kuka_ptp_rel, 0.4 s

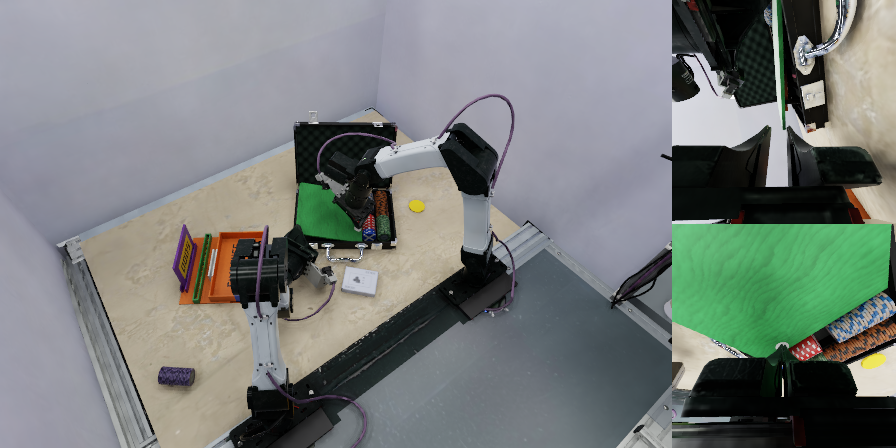R joints 28 105 70 -40 3 12, 313 -146 47, 24 6 -97, 25 -97 1, 0. L joints -32 120 32 76 27 107, 362 23 77, 49 -85 -19, 8 26 -96, 23. Camera -248 336 980, 50 -36 -78, -58 -82 1

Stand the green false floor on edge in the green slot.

L: PTP_REL {A1 -0.87, A2 1.09, A3 2.05, A4 -0.77, A5 -1.04, A6 -0.04}
L: GRIP(21.8)
